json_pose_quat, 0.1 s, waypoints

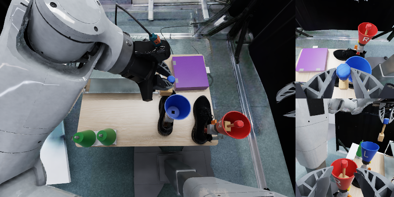R 262 -180 424, -36 87 -34, 92 38 0, 41. L 329 142 459, 2 -69 -72, -100 -2 -1, 21. Camera 165 202 792, 32 0 -95, -1 -100 0
{"right": {"position": [0.262, -0.180, 0.424], "rotation": [0.478, -0.454, -0.680, -0.321], "gripper": 0.041}, "left": {"position": [0.329, 0.142, 0.459], "rotation": [0.256, 0.663, -0.650, 0.270], "gripper": 0.021}}

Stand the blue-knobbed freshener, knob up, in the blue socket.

{"right": {"position": [0.262, -0.179, 0.424], "rotation": [0.476, -0.456, -0.680, -0.321], "gripper": 0.043}, "left": {"position": [0.316, 0.128, 0.459], "rotation": [0.268, 0.649, -0.662, 0.264], "gripper": 0.000}}
